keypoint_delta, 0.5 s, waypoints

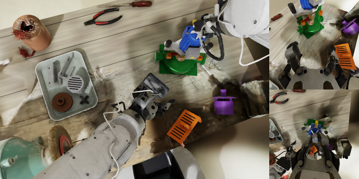R 205 461 277, -6 91 41, 99 0 14, 17. L 107 602 130, 58 47 67, 76 0 -65, 94. Camera 703, 4 98 21, 100 -4 0

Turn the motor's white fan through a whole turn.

R505500502480501488494501503 L500500500503500497496500503
